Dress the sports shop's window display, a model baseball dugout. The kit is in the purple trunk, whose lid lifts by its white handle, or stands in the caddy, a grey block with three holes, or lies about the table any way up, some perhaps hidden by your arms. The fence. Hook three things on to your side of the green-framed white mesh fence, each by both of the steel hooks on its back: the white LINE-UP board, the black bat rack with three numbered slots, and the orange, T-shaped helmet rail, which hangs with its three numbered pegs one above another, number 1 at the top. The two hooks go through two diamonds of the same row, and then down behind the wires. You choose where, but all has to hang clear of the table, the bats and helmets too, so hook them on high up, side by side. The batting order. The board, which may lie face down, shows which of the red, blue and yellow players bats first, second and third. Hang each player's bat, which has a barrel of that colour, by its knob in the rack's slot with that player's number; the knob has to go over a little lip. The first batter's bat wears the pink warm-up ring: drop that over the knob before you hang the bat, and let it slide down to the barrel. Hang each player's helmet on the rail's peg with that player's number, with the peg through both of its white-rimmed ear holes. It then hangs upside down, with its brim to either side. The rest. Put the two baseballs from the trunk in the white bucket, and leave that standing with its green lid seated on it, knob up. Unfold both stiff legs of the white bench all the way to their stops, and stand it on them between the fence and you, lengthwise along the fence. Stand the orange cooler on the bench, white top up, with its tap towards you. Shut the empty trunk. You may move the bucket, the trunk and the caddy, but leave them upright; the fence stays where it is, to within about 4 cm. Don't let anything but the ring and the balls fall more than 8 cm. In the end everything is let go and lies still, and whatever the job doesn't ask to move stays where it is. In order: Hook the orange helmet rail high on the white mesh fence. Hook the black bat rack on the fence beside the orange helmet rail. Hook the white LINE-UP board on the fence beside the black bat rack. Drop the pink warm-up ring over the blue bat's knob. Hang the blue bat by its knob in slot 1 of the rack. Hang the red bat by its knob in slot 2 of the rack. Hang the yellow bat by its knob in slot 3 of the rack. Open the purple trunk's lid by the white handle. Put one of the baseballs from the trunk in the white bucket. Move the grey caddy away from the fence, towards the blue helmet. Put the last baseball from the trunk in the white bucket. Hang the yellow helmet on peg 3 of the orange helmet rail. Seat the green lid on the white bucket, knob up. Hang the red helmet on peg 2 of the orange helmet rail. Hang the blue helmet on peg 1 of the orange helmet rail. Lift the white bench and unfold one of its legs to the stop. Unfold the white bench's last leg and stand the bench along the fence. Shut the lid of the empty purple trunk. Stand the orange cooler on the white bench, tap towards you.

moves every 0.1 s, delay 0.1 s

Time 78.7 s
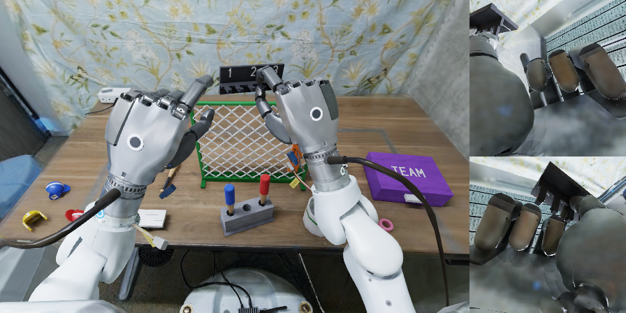C547 R511556349457504590484598488002e560601218 L484552330537514592504401514038e425585200

L446510502487498509500
L450520514486496512500
L455528522486494512500
L458534525485493511500
L459538519483493507500
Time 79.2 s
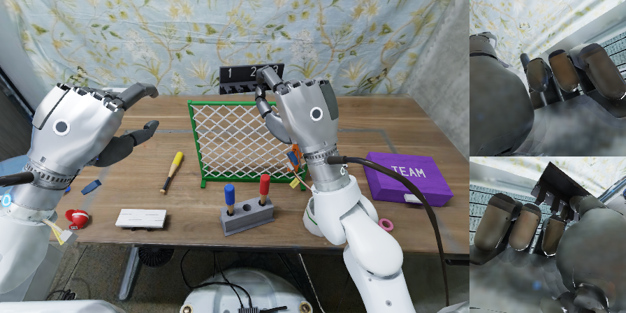C547 R511556349457504590484598488002e560601218 L461562336527542587516409539038e411572195

L458539512482493505500
L458542506481493504500
L458542504481493503500
L458543502480493502500
L458543502480493502500
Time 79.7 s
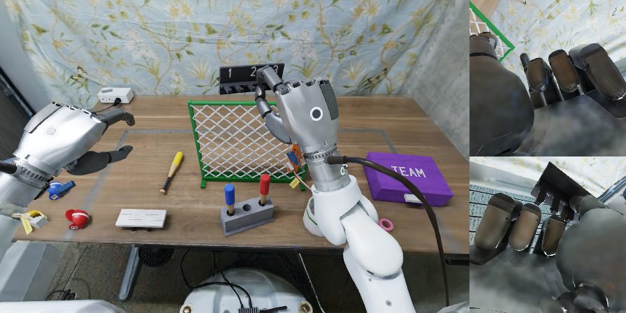C547 R511556349457504590484598488002e560601218 L443581339517567572514426565038e405566194

L467532502485494502500
L476522501490496502500
L488510500496498501500
L494504500
L498501500
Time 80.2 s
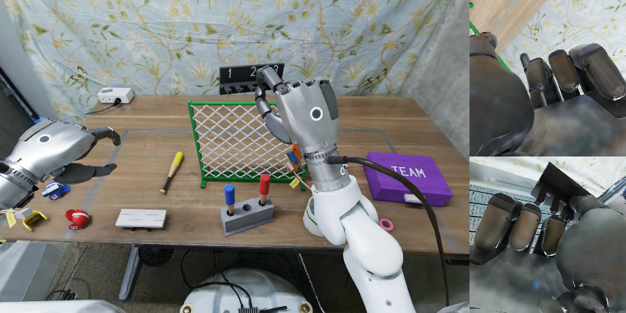C547 R511556349457504590484598488002e560601218 L432592339511580560510439579038e402562195

L498501500
L498501500
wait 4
R500500501e501500500
R499502504500502501500e503501502
R499505508500503502500e507502504
R497509510500504502500e510503507
R496512512500505502500e512503510
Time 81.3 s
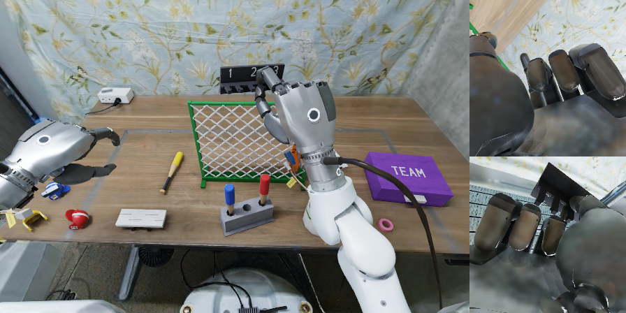C547 R511558351461503592481598488002e562601219 L431593339511580560510440579038e402562195

R494517512499506502500e514503511
R494523511499507501500e516503512
R494528508499508499500e518503513
R495532505499509497500e518502513
R496534502499508496500e518501513
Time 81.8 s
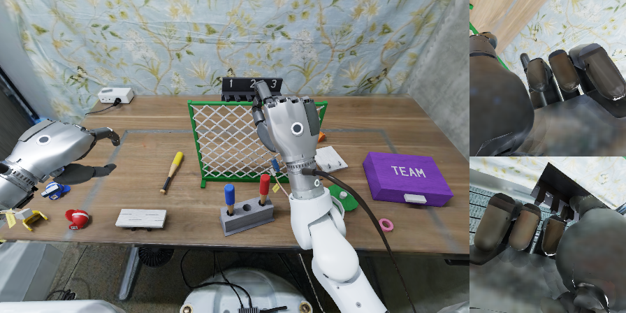C547 R511568356474504596479597490002e569602224 L431593339511580560510440579038e402562195

R498534498499508495500e517501513
R501533496500508494500e517500512
R502529494500507494500e515500510
R503525494500506494500e512499508
R503518494501504495500e509499506
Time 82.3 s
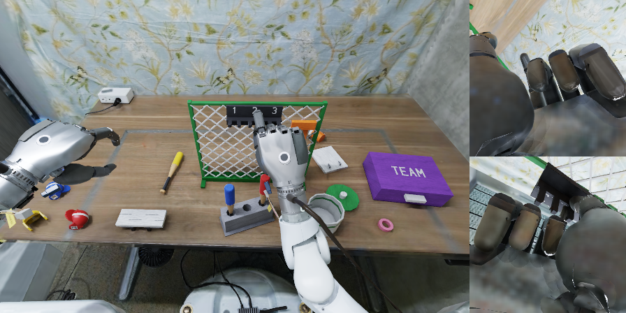C547 R513584354490507599487599492002e577603229 L431593339511580560510440579038e402562195

R502511496501502496500e506500504
R501504499e503500503
hold
hold
hold
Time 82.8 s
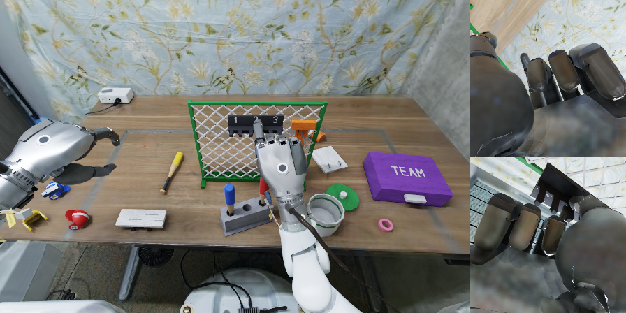C547 R513587353492506599490599493002e578603231 L431593339511580560510440579038e402562195

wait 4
R501503510
R502506519500500501500
R503505524
R502504522501500501500
R502502514
R501501511
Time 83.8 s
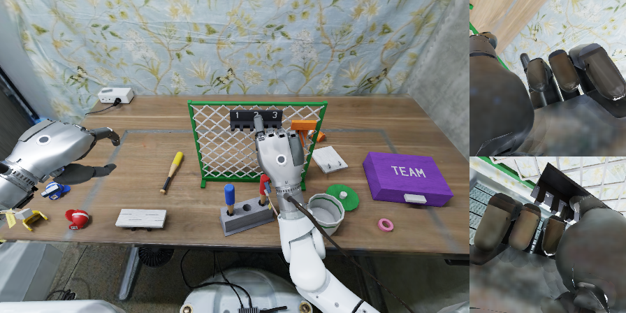C547 R514590362492506599489599493002e576604237 L431593339511580560510440579038e402562195

R501500511
R501499509
R501502504
R500506501
R500508500
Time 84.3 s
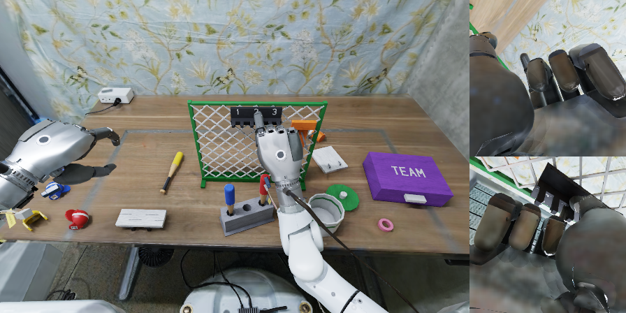C547 R514591365492506599489599494002e575604240 L431593339511580560510440579038e402562195

R500507500501500501500
R500507500
R500507501502501500500
R500504501
R500502501
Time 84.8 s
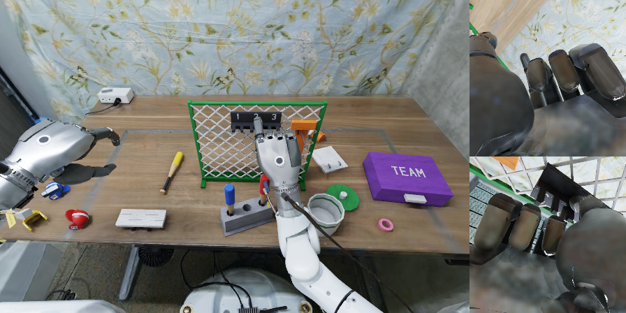C547 R514594365492503600489599496002e573604241 L431593339511580560510440579038e402562195

hold
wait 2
R500499500500500500540
R500499500500500500540
R500500500500500500540
R500500500500500500540
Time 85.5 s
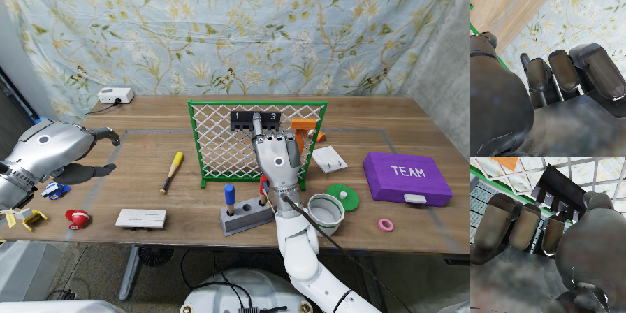C547 R514594365492503600489599496044e573604241 L431593339511580560510440579038e402562195

R500500500500500500540
R500500500500500500531
R500500500500500500515
R500500500500500500506
hold
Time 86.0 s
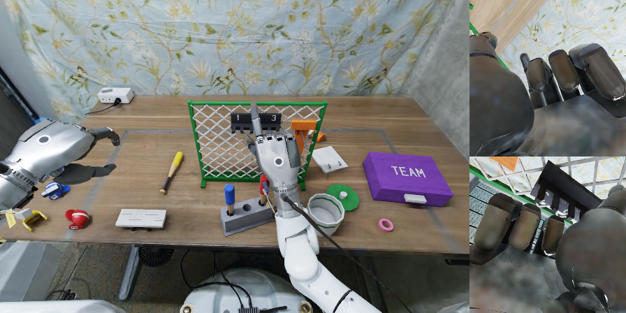C547 R514594365492503600489599496091e573604240 L431593339511580560510440579038e402562195

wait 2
R501500495
R501500490
R506500475497499501500
R510500462495499502500
R529498465484498508500
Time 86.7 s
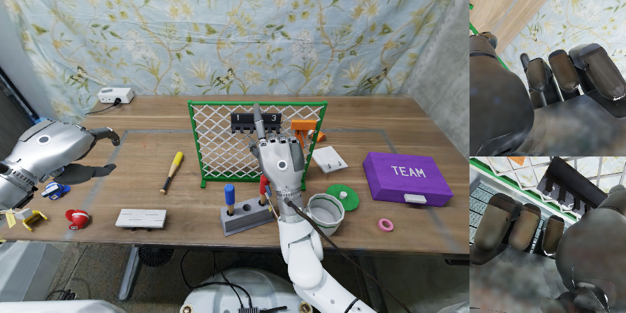C547 R516593359492505600488599494091e577603235 L431593339511580560510440579038e402562195

R545497477474496513500
R554490481473496514500
R553486481474496514500
R552491484473499514500
R552495488474502513500
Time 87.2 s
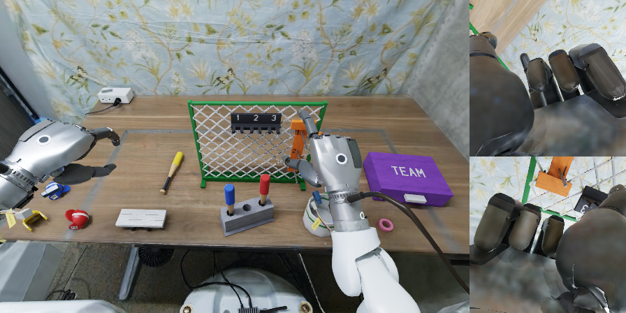C547 R541593350480550585466577447091e598590215 L431593339511580560510440579038e402562195

R546511498478511509500
R542525507482520505500
R532538513484524505500
R523541516486525505500
R519544520487524506500
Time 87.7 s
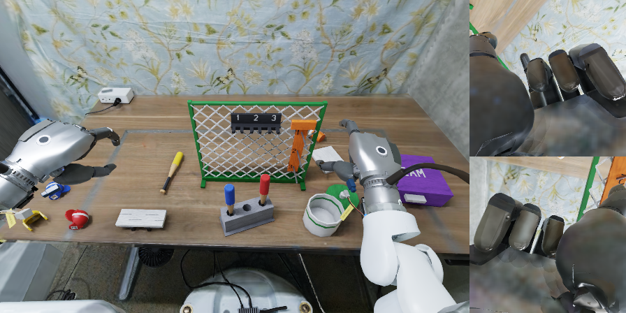C547 R563606353500573568439554442091e594591214 L431593339511580560510440579038e402562195

R517545522487523507500
R519544525488519509500
R519542529489517512500
R523540531490514514500e459513537
R524537534491512516500e462508536
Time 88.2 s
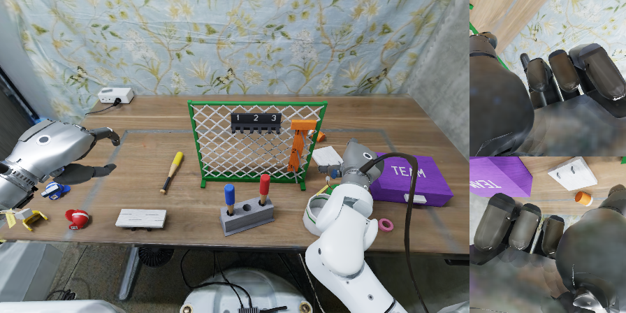C547 R572628365504587549415528456091e574603233 L431593339511580560510440579038e402562195

R528539532491512517500
R530538532491513516500
R523527526494510512500
R517518519496507508500e486498526
R509509509498503503500e490499511
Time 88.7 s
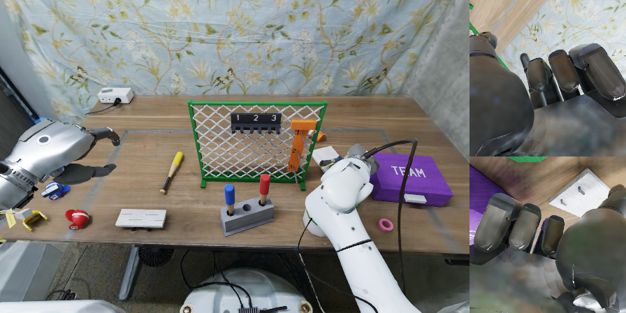C547 R582645378489592537405501469092e563605248 L431593339511580560510440579038e402562195

R504504503
R502501500
hold
hold
R499509503
R499515506500501500500
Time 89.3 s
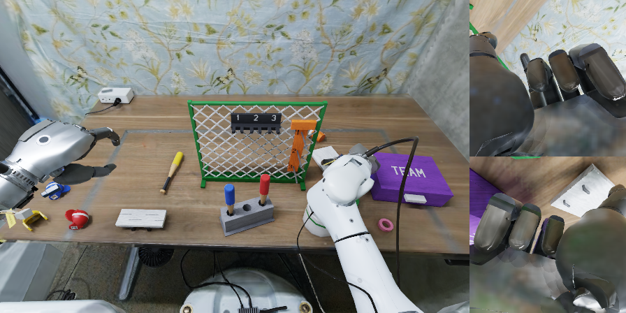C547 R583646379489592537405500470092e561604251 L431593339511580560510440579038e402562195

R498517506
R499513505
R500510504
R500509503
R500508503
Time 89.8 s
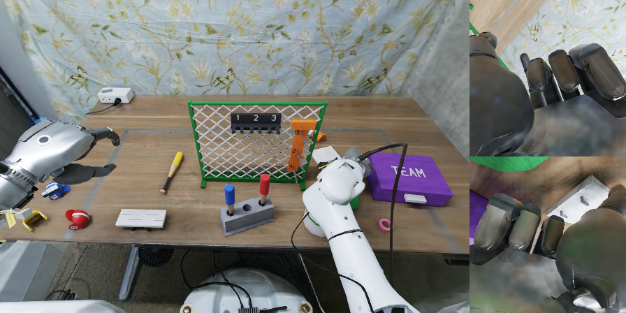C547 R582653382489592537404500471092e558604253 L431593339511580560510440579038e402562195

R499507503
R499507503
R499507503
R500504501
hold
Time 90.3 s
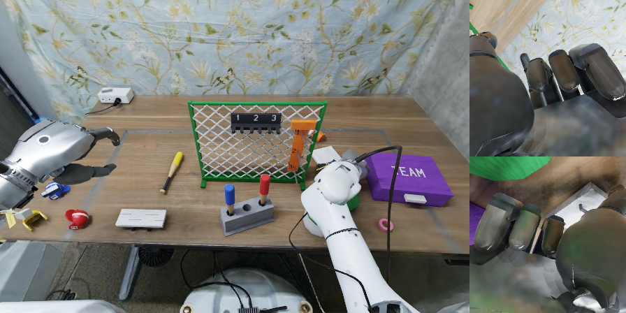C547 R582656383489592537404500471092e557604254 L431593339511580560510440579038e402562195

hold
hold
R500500500500501500460
R500500500500501500460
R501502499500500500460
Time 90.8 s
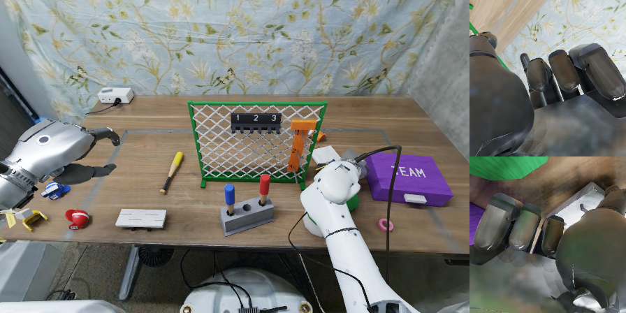C547 R582655383489592537404500471084e557604254 L431593339511580560510440579038e402562195

R501501500500500500460
R501501499500500500460
hold
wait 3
R500492499 L510496499496502492540
R500484500 L519493498493503483540
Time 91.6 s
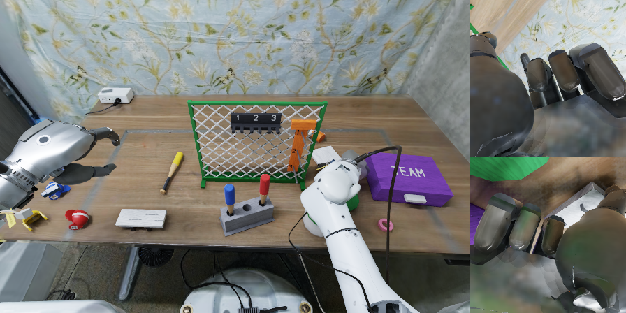C547 R582655382489592537404500472084e558604253 L433592339515580558507441580058e402562196

R499464498503498500490 L530489496491505475535
R496448497506495501490 L537488495489506469518
R497442487513491502490 L541488495487507467509
R496444479518487504490 L541489495487506467500
R501448470519486504490 L542489494487506467500
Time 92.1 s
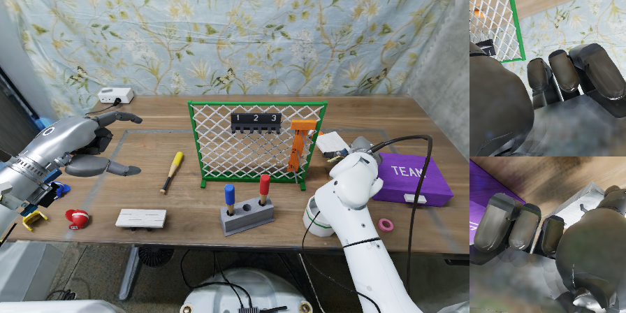C547 R580634379480585548408501460084e565604241 L450584337561568540487459590092e400564200

R506447469519487502490 L543489494487507466500
R507446470519488502490 L542489494487507466500
R506447470518487502490 L543489494487507466500
R506448470519487503490 L544489493487507466500e512523509
R506449470519487503490 L545489493487507466500e517526508
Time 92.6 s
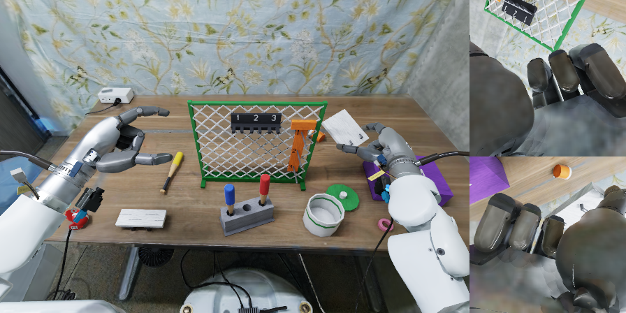C547 R580610367461565565419509443084e572599215 L467578335592531523480487597092e401570205

R493456470516485507490 L545487493488507465500
R481460472514482511490 L546485493488507465500
R465471477511481517490 L546485493488507465500
R457482480507481520490 L545486492487507465500
R449487482505480521490 L536488493490505473500
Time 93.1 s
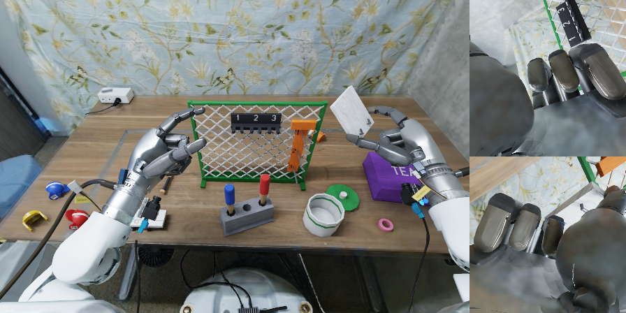C547 R570589354430535563436509424083e578593203 L487571333596475513492518598092e411583208

R447486483505480520490 L526492495493504482500
R446487483502481518490 L512495498497502491500
R444487482500483517490e503500502 L505498499499501497500
R443487480497484514490e502498497
R442489478494485512490
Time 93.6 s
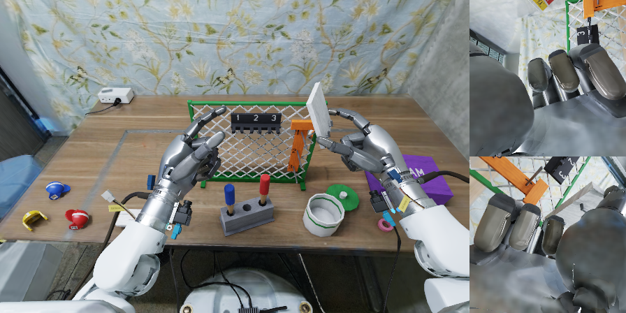C547 R542583344406505535465493407083e578593203 L496568331589455512501527596092e419588208

R442487478494485512490
R442486478494485512490
R442487478494486511490
R443486477494486511490
R455488481496488510490
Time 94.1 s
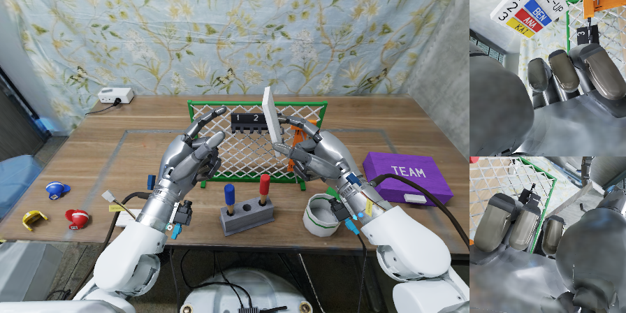C547 R519579334402491515487478403083e576592201 L496568331589455512501527596092e419588208

R468490487497492507490
R484494494499496503490
R493495497
R498496500
R498496500
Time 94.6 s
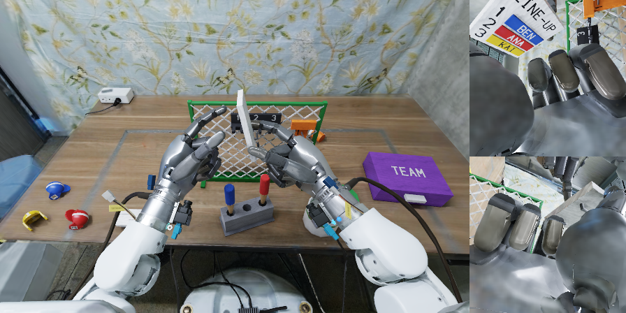C547 R508577330401484507498473404083e575592201 L496568331589455512501527596092e419588208

R498496500
R499497499
R500498499
hold
hold
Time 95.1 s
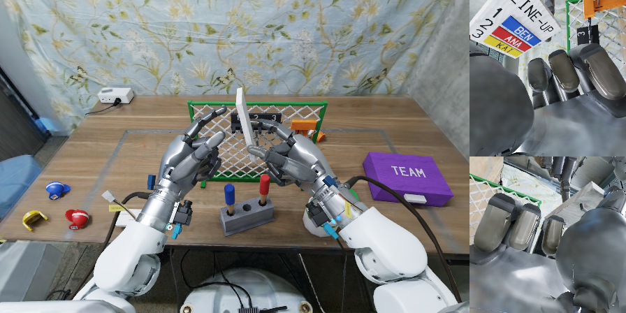C547 R508576330402484506499474403083e575593201 L496568331589455512501527596092e420588208

hold
L510494504501501499500
L519488507502501498500
L517488506
L511492503
L507496502
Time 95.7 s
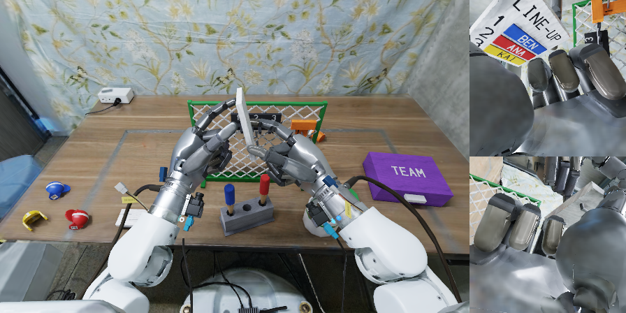C547 R508576330402484506499474403083e575593201 L502565333588454510503525597092e422591211

L507496501
L506496501
L505496501
L502498501
hold
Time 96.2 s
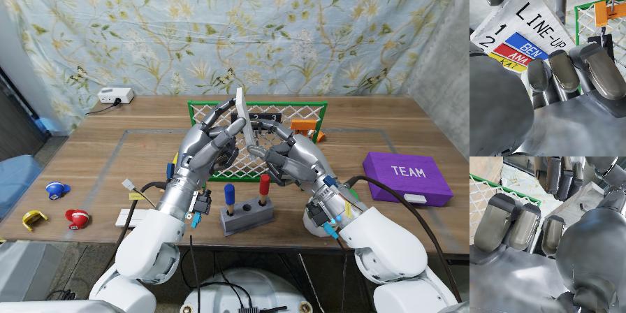C547 R508576330402484506499474403083e575593201 L505563333588453510503525597092e424592212

hold
hold
L500500500500500500460
L500500500500500500460
L500500501500500500460
L500500501500500500460
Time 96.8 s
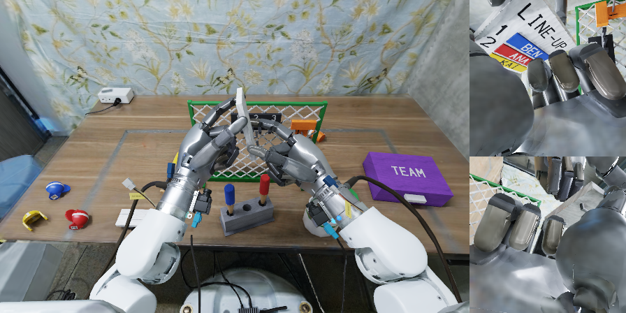C547 R508576330402484506499474403083e575593201 L505563333588453510503525597085e424592212

L500500500500500500460
hold
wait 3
R499500500500500500514
R499500500500500500513
R499500500500500500513
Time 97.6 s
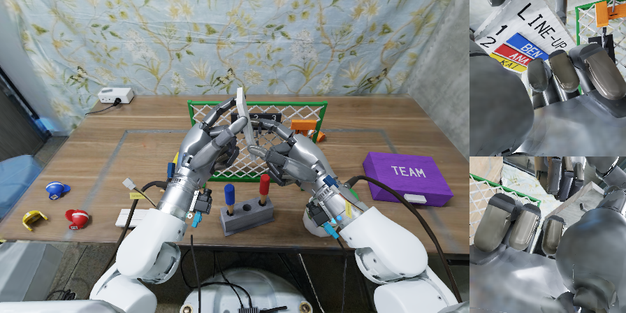C547 R508576330402484506499474403089e575593201 L505563333588453509503525597085e424592212

hold
hold
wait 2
R506501500
R511502500
R528508499500500498500
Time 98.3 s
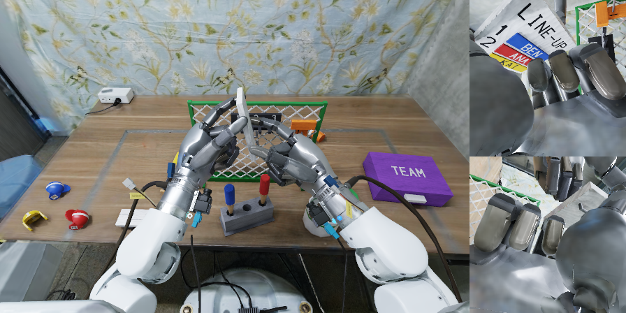C547 R509576330402483506499474403091e577592201 L505563333588453509503525597085e423592213

R542514498500501496500
R551526500500502486500 L493510502507500506490
R551535501501502479500 L487519504513500513490
R552537501502501476500 L478533509519499522490
R551537501501501476500 L473539510523499526490
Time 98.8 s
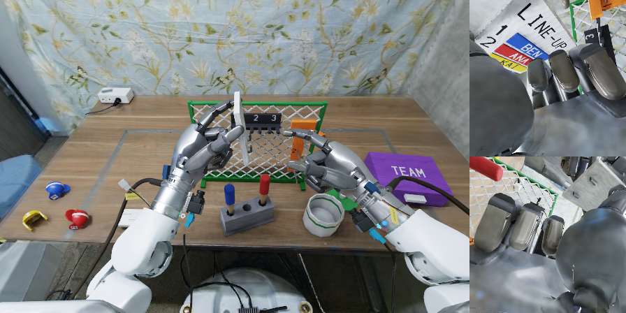C547 R530587329400506505493478403091e586588200 L501569334594467503500509600085e420593217

R552536502501501475500 L471539512525498528490
R552535501502501476500 L472536512526498528490
R552534501502500477500 L476527512526499527490
R551535500502499477500 L478522512525499527490
R551535501502498477500 L481515511526499527490
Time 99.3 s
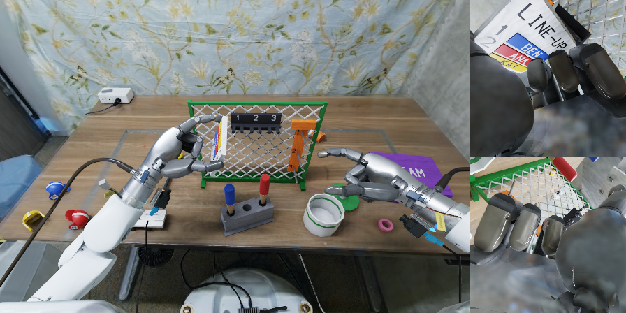C547 R554605329411546506486486402091e599583202 L491586337599516499506466594085e414593231

R551534501502497478500 L482511511526499527490
R551533502503497478500 L483508512526499526490
R551533503503497478500 L483507511527500526490
R551532502502496479500 L483506510527500525490
R550531502502495479500 L483505511527499525490
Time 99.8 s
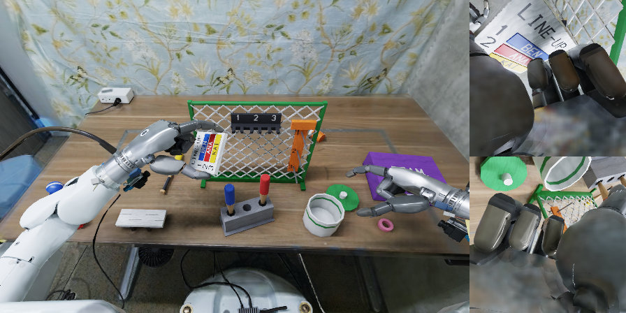C547 R577622328435576503490495401091e608579208 L484595340580558516532437570085e410592241

R550532503502495480500 L485504510527499525490e491494506
R550531503501495481500 L486502509527500525490e486490501
R550532503501495481500e518491519 L487504506527500526490
R550531503502495480500 L488505506527500526490
R537523502501496485500 L491503507527501525490e485488489
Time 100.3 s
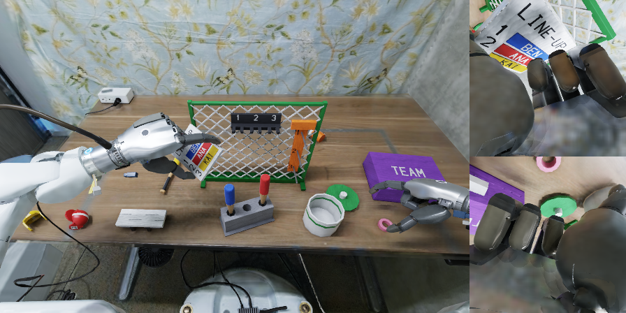C547 R601640329467594500500500400092e615576215 L477601344547575548564435540085e407589242

R525514502500497491500 L495502508526502525490e482485489
R512505504501499496500 L501504510526503527490
R505501503 L508503512525504526490
L513500515526506526490
L515501517525506526490
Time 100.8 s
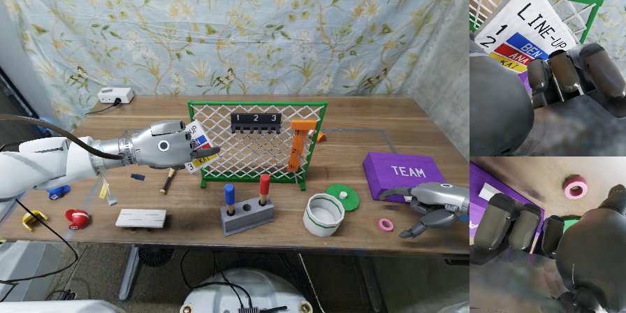C547 R607644329475597499502500400092e617575219 L475604352517563576589458515085e401585240

L516500517525506526490
L516501518525506526490
L514501512519505519490
L512501506512504513490e491488511
L507501502506502506490e493491507
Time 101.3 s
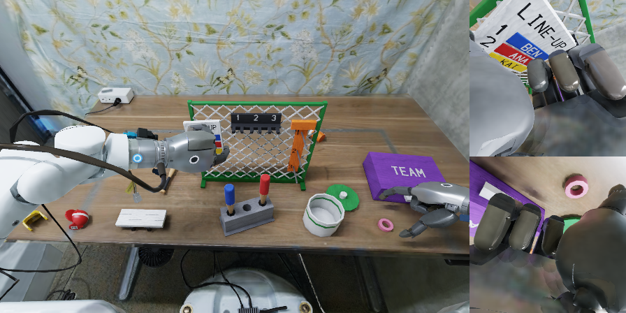C547 R607644329475597499502500400092e617575219 L479605361503533594600496498085e397580245

L504499500502501502490
hold
hold
hold
hold
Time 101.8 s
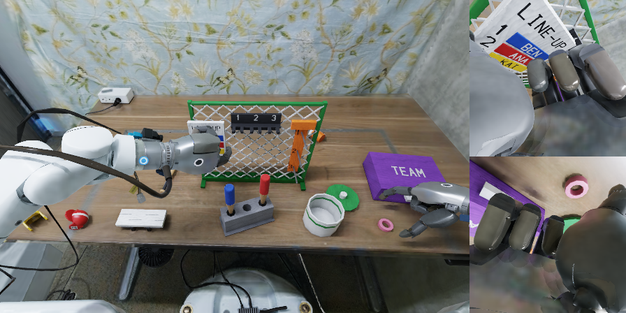C547 R607644329475597499502500400092e617575219 L480605361503531595600499497085e395578248

L501500510499500501490
L502501518
L501501518499499501490
L501502515
L501501514
L500501510
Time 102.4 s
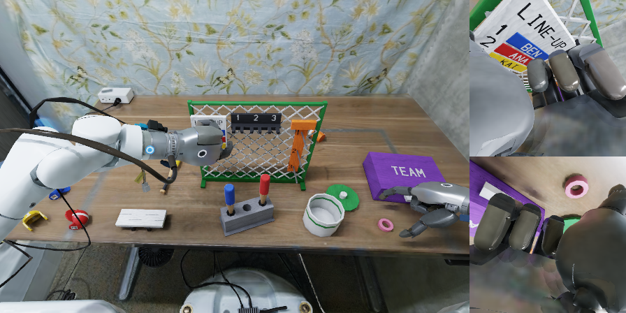C547 R607644329475597499502500400092e617575219 L481605368502532595600501498084e397578254

L500504504
L499508501
L499509501
L499510500
L500509500500500500490
